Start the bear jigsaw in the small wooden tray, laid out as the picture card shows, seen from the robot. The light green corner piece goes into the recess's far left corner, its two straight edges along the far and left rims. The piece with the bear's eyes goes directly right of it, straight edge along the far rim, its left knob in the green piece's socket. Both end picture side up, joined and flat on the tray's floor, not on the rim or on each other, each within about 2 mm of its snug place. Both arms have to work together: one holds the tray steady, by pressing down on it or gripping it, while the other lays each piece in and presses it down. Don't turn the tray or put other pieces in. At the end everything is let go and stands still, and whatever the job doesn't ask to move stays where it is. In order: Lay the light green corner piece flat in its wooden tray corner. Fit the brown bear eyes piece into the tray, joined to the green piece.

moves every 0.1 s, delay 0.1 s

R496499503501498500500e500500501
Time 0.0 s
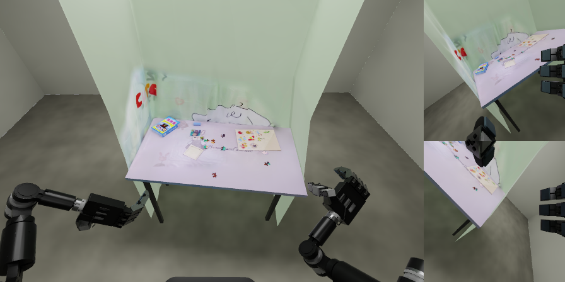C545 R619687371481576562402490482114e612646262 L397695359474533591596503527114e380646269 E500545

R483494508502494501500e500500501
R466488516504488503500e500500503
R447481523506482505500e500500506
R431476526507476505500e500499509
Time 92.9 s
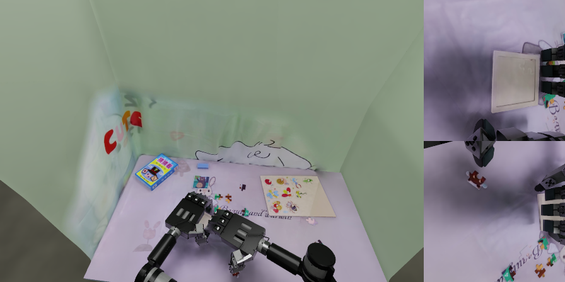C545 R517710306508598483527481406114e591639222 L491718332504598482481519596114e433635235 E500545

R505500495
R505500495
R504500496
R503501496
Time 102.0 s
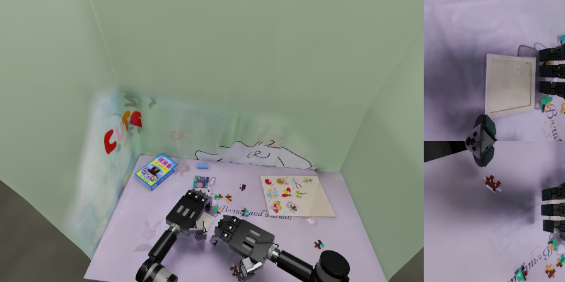C545 R524710300508598481528480406114e596638218 L491719335503598483481518597107e433636238 E500545

hold
L501500501
hold
L501501501
L501501501500500500494
L501500502500500500494
L501500502
L502501501
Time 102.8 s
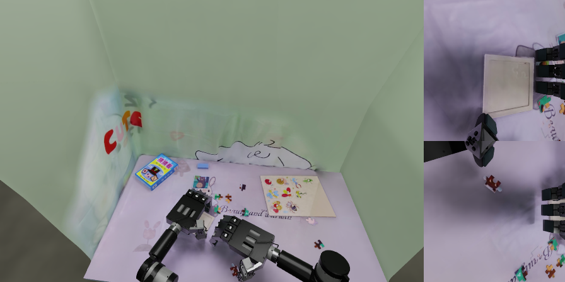C545 R524710300508598481528480406114e596638218 L491718336503598483481517597100e434636238 E500545

L502501501
L501501501
L501501502500500500494
L501501502500500500494
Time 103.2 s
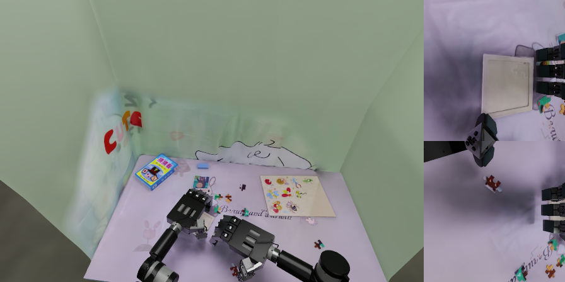C545 R524710300508598481528480406114e596638218 L491719337503599483481517597097e434636239 E500545

L501500502
hold
hold
hold
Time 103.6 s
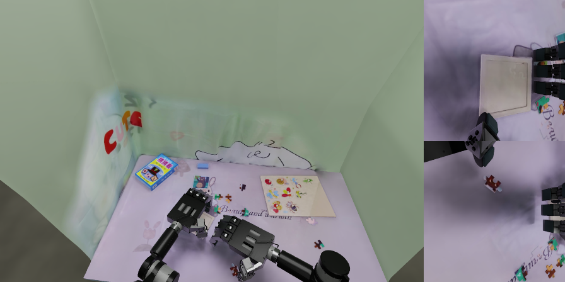C545 R524710300508598481528480406114e596638218 L491719337503599483481517597094e434636240 E500545

hold
L500500499
L500498500
L501497500
L501498500
L501498500
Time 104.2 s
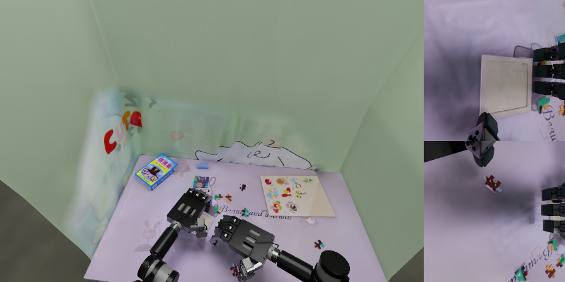C545 R524710300508598481528480406114e596638218 L491718337503598482480518596094e434636239 E500545

L501497500
hold
hold
hold
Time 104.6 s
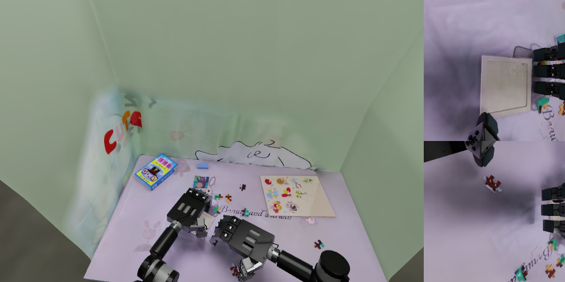C545 R524710300508598481528480406114e596638218 L491718337502598482480518596094e434636239 E500545

hold
L500499501
L500497501
L500496500
L501496500
L501496500
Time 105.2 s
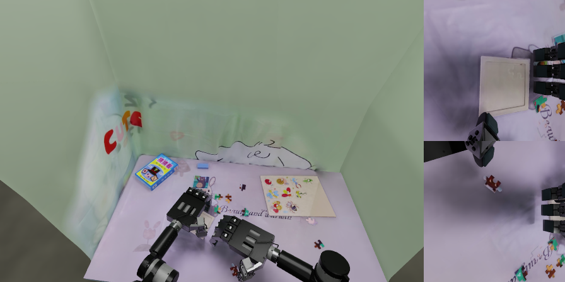C545 R524710300508598481528480406114e596638218 L491717337502598482480518596094e434636238 E500545

L500496500
hold
hold
hold
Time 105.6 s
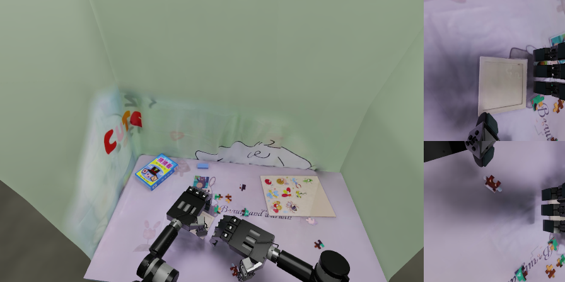C545 R524710300508598481528480406114e596638218 L491715337502598482480518596094e434635237 E500545

hold
R500502505 L499500496499500500500
R501502511500501500500 L498500492499501500500
R502502515500502500500 L497501490499502501500
R502502515500502500500 L497500490
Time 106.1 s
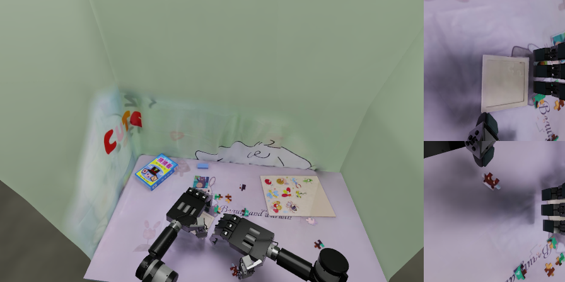C545 R524710302508598481528480406114e596639219 L491714336503598481481519596094e433635236 E500545

R502502509 L497500494
R502502509500501500500 L498500494498501500500
R501502512500502500500 L497500492
R502502515 L496501490499501501500
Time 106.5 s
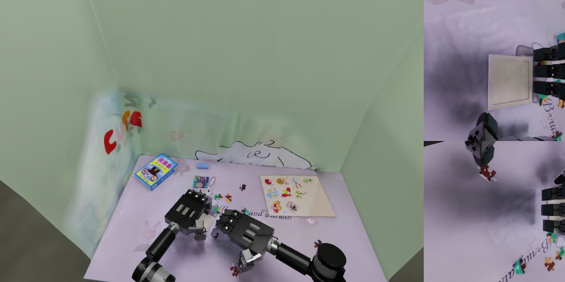C545 R524711307507598481526480405114e595640222 L490714332502598479483521596094e431636233 E500545

R502502514500502500500 L497500490499501501500
R501502510 L498500493
R501502510 L498500493499501501500
R502502512500501500500 L497500492
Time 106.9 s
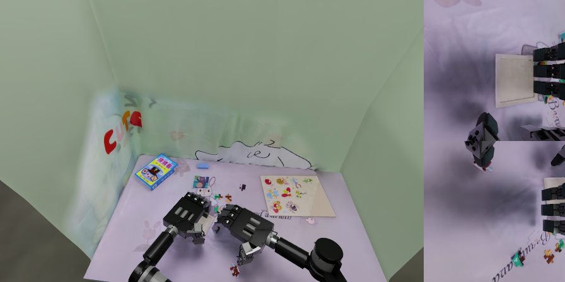C545 R525711312507598481523480405114e595641226 L489714329500598478484522596094e429636230 E500545

R502502514501502499500 L497500491499502500500
R501502514501502500500 L497500490
R501502509 L497501493499501501500
R501502509500501500500 L498501494
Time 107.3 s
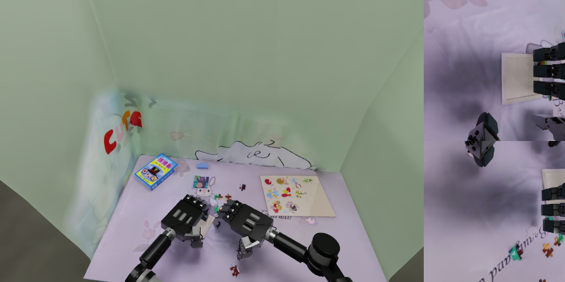C545 R526712318507598481521480404114e594642229 L488714325500597477485523596094e426636227 E500545

R501502511 L498500493499501501500
R501501511500502500500 L498500493
R502502510 L497500494499501501500
R502502509 L498500494
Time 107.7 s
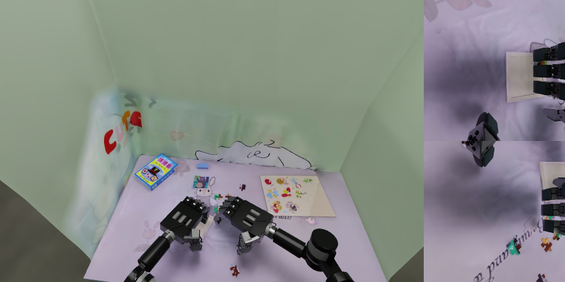C545 R526713322506598481519480404114e593643232 L487713323498597475486524596094e425636225 E500545

R500501508 L498501494
R500501505 L499501496
R498501503
R496502503 Le496503501
